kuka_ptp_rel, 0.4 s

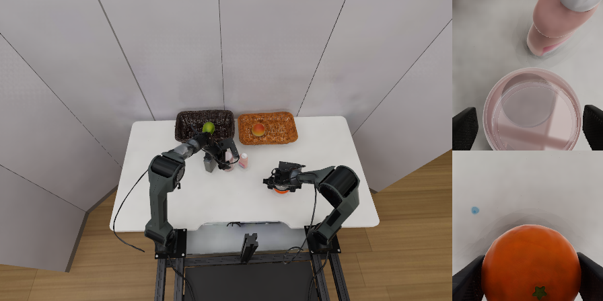R joints 41 99 -36 -38 36 88, 229 -198 35, 22 -21 -95, -24 -96 15, 70. L joints -25 118 -75 -28 43 66, 357 61 72, 6 -38 -92, -95 -29 6, 85. Camera -174 42 1078, 50 1 -87, -2 -100 -3

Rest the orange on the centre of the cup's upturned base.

R: GRIP(29.3)
L: PTP_REL {A1 3.47, A2 -9.45, A3 -0.53, A4 3.62, A5 10.27, A6 -2.52}
L: GRIP(85.9)
